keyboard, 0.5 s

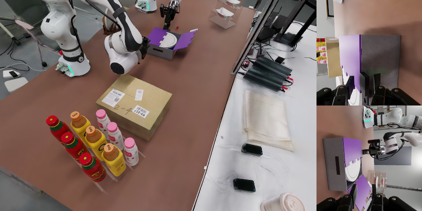R -26 610 912, 35 20 92, 8 -98 19, 30. L 100 746 1327, -31 47 -83, 17 88 44, 35. Camera 841, 5 80 59, 100 -6 0

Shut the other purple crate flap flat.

L> d45 r20 w23 k2 e2 l4
